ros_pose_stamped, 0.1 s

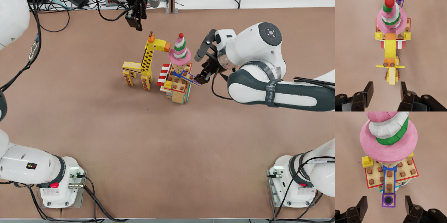R 362 -102 284, 22 37 -90, 88 -48 1, 67. L 456 121 465, 1 -3 -100, -96 27 -2, 50. Camera -89 23 1038, 35 1 -94, 0 -100 -1
right_pose: {position: {x: 0.3622, y: -0.1018, z: 0.2839}, orientation: {x: -0.837, y: -0.501, z: -0.192, w: 0.106}}
right_gripper: {position: 0.0665}
left_pose: {position: {x: 0.4556, y: 0.1215, z: 0.4654}, orientation: {x: 0.605, y: -0.796, z: 0.014, w: 0.003}}
left_gripper: {position: 0.0496}

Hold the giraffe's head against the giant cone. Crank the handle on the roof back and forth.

right_pose: {position: {x: 0.3631, y: -0.1047, z: 0.2847}, orientation: {x: -0.837, y: -0.501, z: -0.194, w: 0.104}}
right_gripper: {position: 0.0659}
left_pose: {position: {x: 0.4526, y: 0.1067, z: 0.4603}, orientation: {x: 0.605, y: -0.796, z: -0.001, w: 0.002}}
left_gripper: {position: 0.0493}
